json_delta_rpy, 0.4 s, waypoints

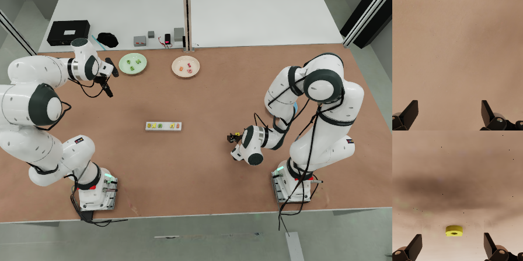R 249 -274 16, 70 2 -71, -3 100 0, 89. L 471 478 186, 1 1 -100, -86 -51 -1, 89. Camera -311 2 1197, 45 -2 -89, -4 -100 0

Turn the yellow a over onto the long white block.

{"right": {"position": {"x": -0.1, "y": -0.4, "z": 0.1}, "rotation": {"roll": 0.0, "pitch": -0.1, "yaw": 0.1}}, "left": {"position": {"x": -0.6, "y": -2.0, "z": -0.7}, "rotation": {"roll": -0.4, "pitch": 0.7, "yaw": 0.0}}}
